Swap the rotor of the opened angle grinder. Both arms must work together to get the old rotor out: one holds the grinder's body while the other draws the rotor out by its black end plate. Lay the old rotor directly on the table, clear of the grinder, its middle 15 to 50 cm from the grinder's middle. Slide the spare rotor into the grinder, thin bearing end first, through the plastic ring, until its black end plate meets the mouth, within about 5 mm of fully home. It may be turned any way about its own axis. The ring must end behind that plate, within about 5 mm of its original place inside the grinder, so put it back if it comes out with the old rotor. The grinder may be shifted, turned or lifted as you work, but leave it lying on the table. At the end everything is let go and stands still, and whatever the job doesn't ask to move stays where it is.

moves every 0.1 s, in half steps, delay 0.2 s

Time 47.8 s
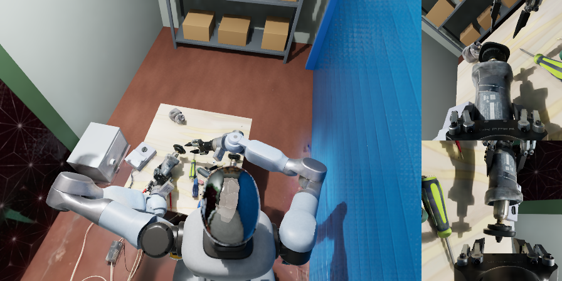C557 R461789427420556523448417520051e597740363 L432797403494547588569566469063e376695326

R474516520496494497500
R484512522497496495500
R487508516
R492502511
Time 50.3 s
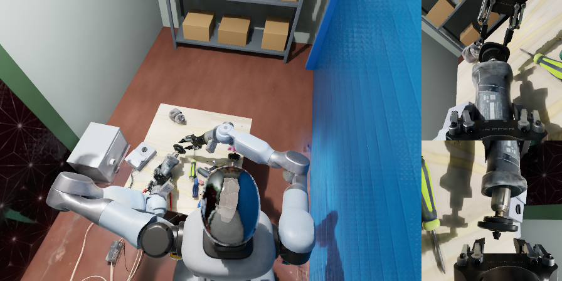C557 R451795433421560516443420520051e582739369 L432797403494547588569566469063e376695326

R475502445
R475504445
R481506454
R488506465
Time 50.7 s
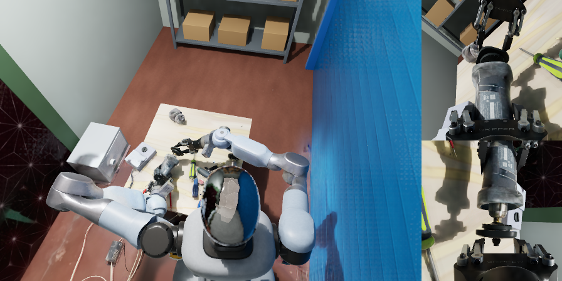C557 R446795427421559517444420520051e582741369 L432797403494547588569566469063e376695325

R491506472
R492504478
R493502481e502494502
R495502481e502492502
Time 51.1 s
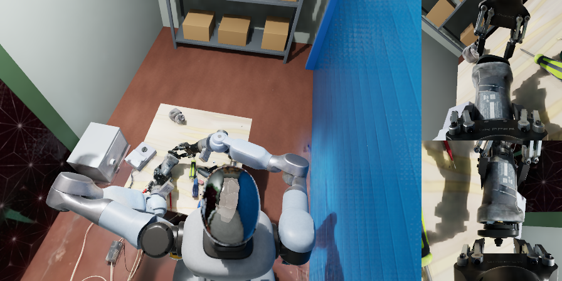C557 R444795422421560516443420520051e582741368 L432797403494547588569566469063e376695325

R493500481
R493500483
R493500481
R493500481
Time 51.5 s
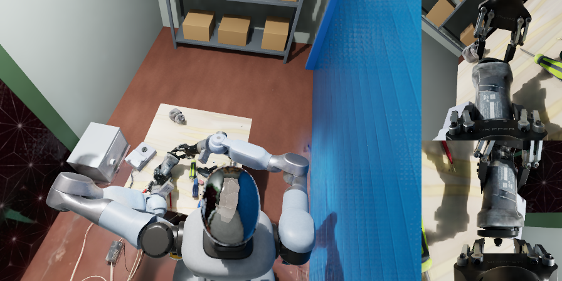C557 R443795420422560516443420520051e583741369 L432797403494547588569566469063e376695325

R494502485
R498502489
R498502489
R498502489
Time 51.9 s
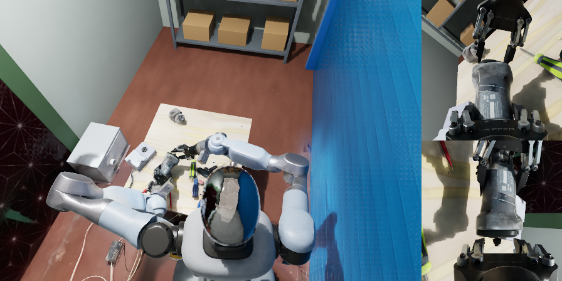C557 R442795419422560516443420520051e583741369 L432797403494547588569566469063e376695325

R498502489
R496502489
R496502489
R497502491
R497502491
R497502491
R497500491
R497500493
R495500493
R495500493
R495500493
R495500493
R495500493
R501500504
R507500515
R526492539 L496500501499498496490
R542484562 L494500501497494491490
R537486557 L490500500499494494490
R546478549502506498540 L489506496496492487490
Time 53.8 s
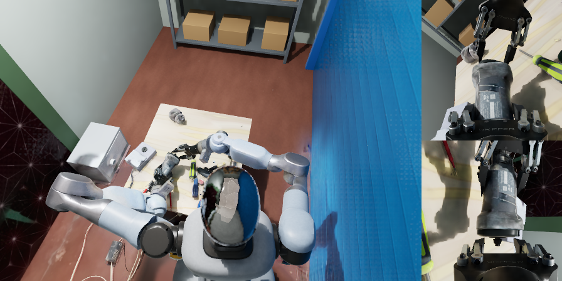C557 R444795420421560513443420519051e584740369 L432797403495548588570564469063e375694324

R557468534500502498540 L484508497494488479490
R552468539502504500540 L482508497495488483490
R551466535504504501524 L482508499495488481490
R558464526502504500512 L480512497493484472490
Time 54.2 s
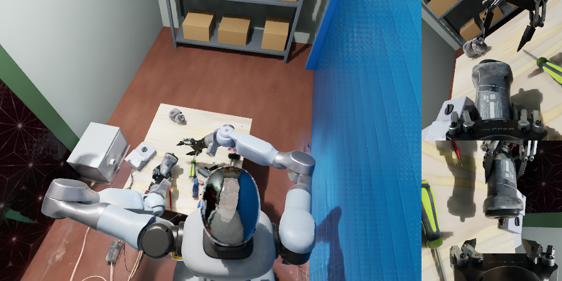C557 R453791426421560513443421520086e588737368 L430798403495551586578556472063e373695318

R555462534 L474510498491480468490
R536470526 L476508500491480468490e481542399
R518484515 L477508502494482466490
R515492519 L477508502494480466490
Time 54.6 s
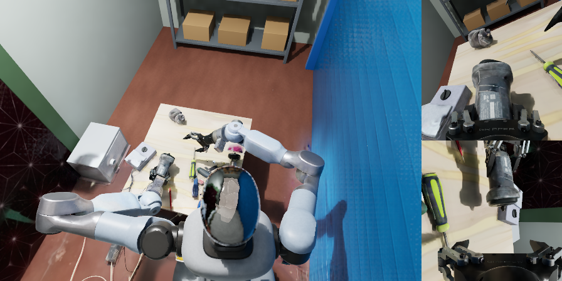C557 R461785428421560513443420521103e595734367 L427800403496556583590538478063e370699306

R509494518 L477506504494480466490
R509494518 L481506505494482466490e512560419
R509494518 L481516505495482471490
R509494518 L485528504497486473490
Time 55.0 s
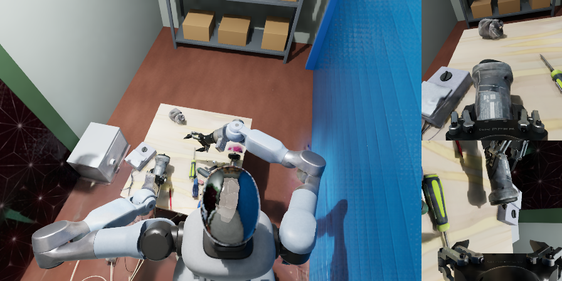C557 R462785428421560513443420520103e596733367 L423802403499562579598516489063e369711285

R507496515 L496522499497494483490
R505500509 L499524496497496493490
R503500505 L506524499
L509526497
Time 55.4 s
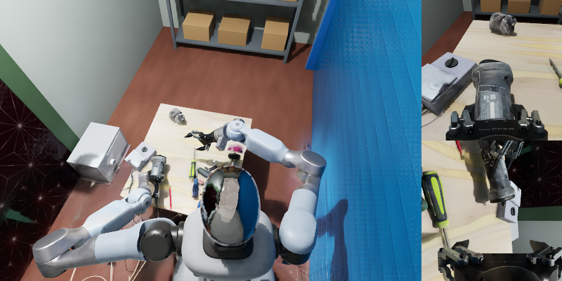C557 R463784430421560514443420521103e596733367 L419806403501564577600502497063e370716281

L507522497
L504516499
L506510499
L509512497
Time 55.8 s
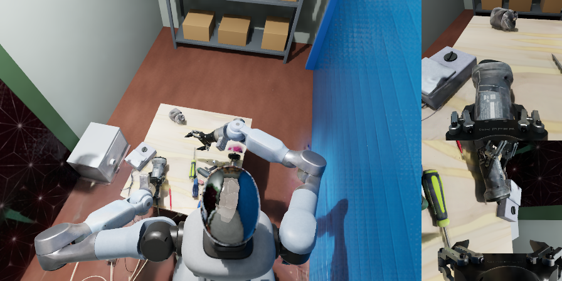C557 R463784430421560515443420521103e596733367 L419810403501564577600502497063e370715285

L509514497
L509514497
L509512497
L509508497
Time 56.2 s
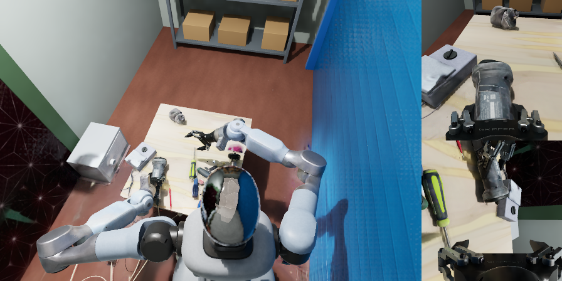C557 R463784430421560515443420521103e596733367 L419812403500564577600502498063e370718284

L509506497
L509504495
L509504495
L509504495
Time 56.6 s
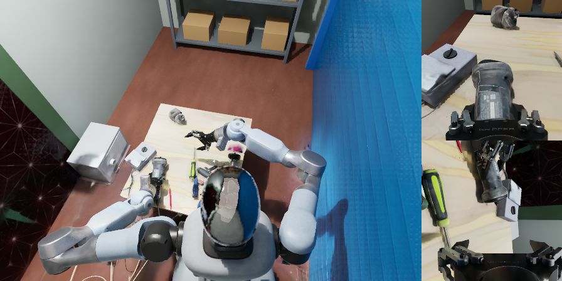C557 R463784430421560515443420521103e596733367 L419813404500563577600502498063e371720283

L509504495
L507504495
L505504495
L505504495
L505504497
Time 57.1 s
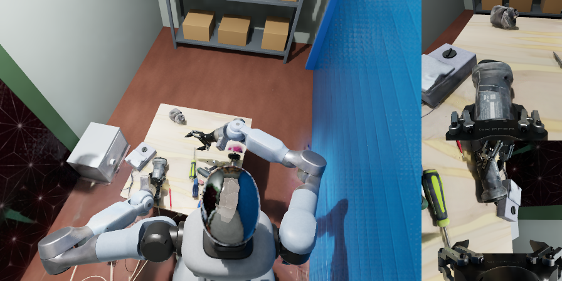C557 R463784430421560515443420521103e596733367 L419813404501563577600502498063e371720283

L505504497
L505504497
L503504496
L503502496
L503502496
L503502496
L502502498
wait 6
L500502498500500500524
L500502498500500500524
L500502498500500500521
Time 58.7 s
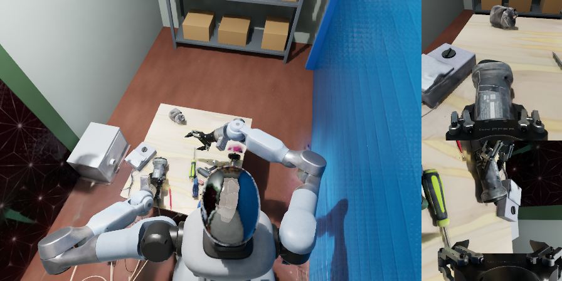C557 R463784430421560515443420521103e596733367 L420813403501563577600501497063e371720283

L488504500500498502507
L490504500
L492502501
L496500501
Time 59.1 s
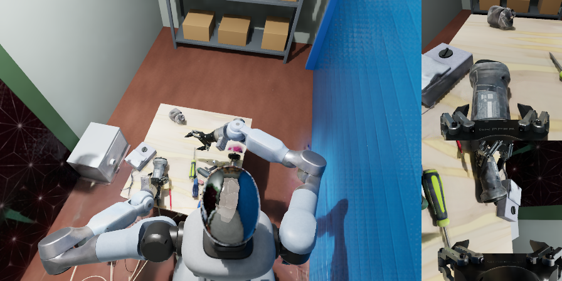C557 R463784430421560515443420521103e596733367 L421813403502563577600500497085e371720283

L496486497
L497472491
L503444484
L504430474
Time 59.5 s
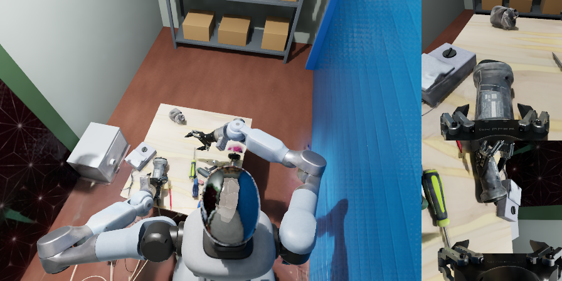C557 R463784430421560515443420521103e596733367 L420812403501563577600501498085e371718282

L501418470500500500518e531542369
L498410477502498498518
L504430487502502498514
L504450490
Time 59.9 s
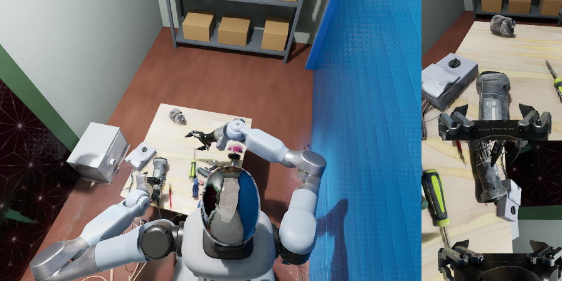C557 R463784430421560515443420521103e596733367 L419799398501564577600501497094e373718269

L501478494
L504492499
hold
hold
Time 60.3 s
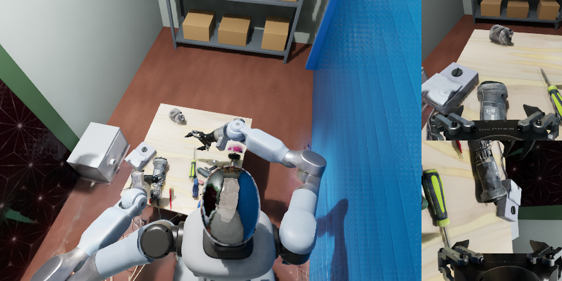C557 R463784430421560515443420521103e596733367 L420791397502563577600501497103e376720261

hold
hold
hold
hold
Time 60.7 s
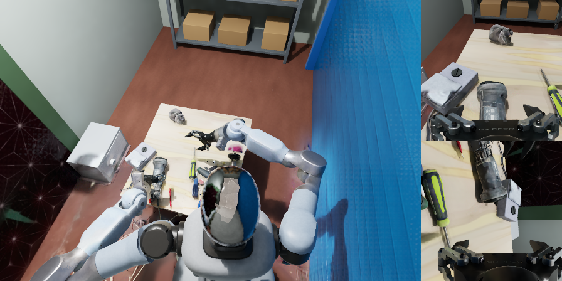C557 R463784430421560515443420521103e596733367 L420791396502563577600501496103e376720261

hold
hold
hold
hold
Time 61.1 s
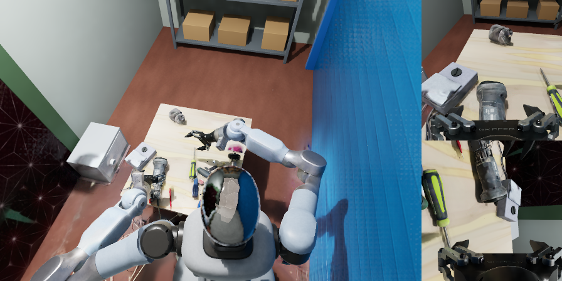C557 R463784430421560515443420521103e596733367 L420791396502564577600501496103e376720261

hold
hold
hold
hold
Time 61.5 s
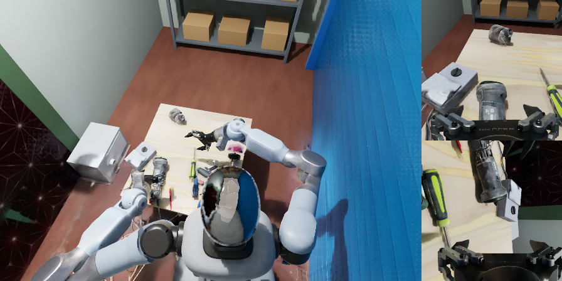C557 R463784430421560515443420521103e596733367 L420791396502564577600501496103e376720261

done
